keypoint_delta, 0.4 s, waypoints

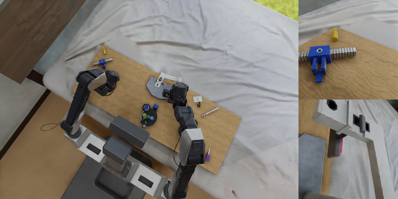R 137 947 289, -3 73 68, 32 -64 70, 34. L -264 1149 453, -10 65 75, 99 -2 14, 42. Camera 1229, 0 97 23, 100 0 0

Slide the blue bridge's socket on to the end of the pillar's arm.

R501500499500496505497502498 L457524533467514491479512475
